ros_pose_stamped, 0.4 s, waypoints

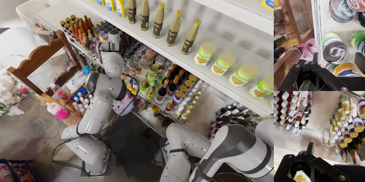R 38 -431 664, 42 -22 -88, 38 93 -5, 89. L 712 151 235, -5 4 -100, 67 -74 -6, 74. Camera -127 13 1275, 48 -3 -88, -4 -100 1
right_pose: {position: {x: 0.0385, y: -0.4312, z: 0.6643}, orientation: {x: 0.180, y: 0.953, z: -0.069, w: 0.232}}
right_gripper: {position: 0.0888}
left_pose: {position: {x: 0.7123, y: 0.1513, z: 0.2345}, orientation: {x: -0.931, y: -0.362, z: 0.016, w: 0.027}}
left_gripper: {position: 0.0737}

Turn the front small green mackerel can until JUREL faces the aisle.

right_pose: {position: {x: 0.0385, y: -0.4311, z: 0.6641}, orientation: {x: 0.181, y: 0.953, z: -0.070, w: 0.231}}
left_pose: {position: {x: 0.7125, y: 0.1506, z: 0.1924}, orientation: {x: -0.932, y: -0.362, z: 0.016, w: 0.027}}
left_gripper: {position: 0.0739}
